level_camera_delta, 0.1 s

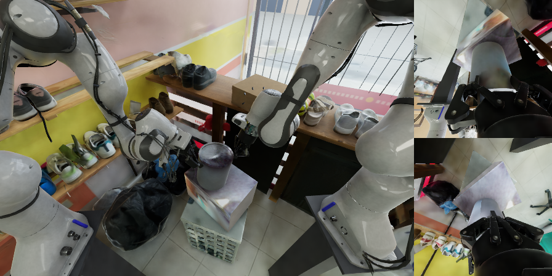R 121 638 549, -30 95 -2, 16 3 -99, 0. L -45 640 535, 54 83 11, -16 -2 99, 88. Camera 624, -2 69 73, 100 2 0

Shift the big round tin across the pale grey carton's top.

R477492505503500505501 L504492507501501498501
